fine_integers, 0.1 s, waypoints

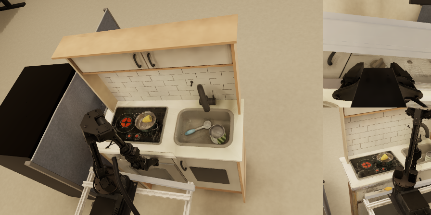R 137 -71 -23, 25 3 -97, -10 99 1, 51. Camera -167 -511 916, 49 39 -78, 25 -92 -30
13664,-7125,-2347,-1445,28802,274,5101

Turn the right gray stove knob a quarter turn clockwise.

14215,-6527,-2273,-1137,28280,-1007,5180
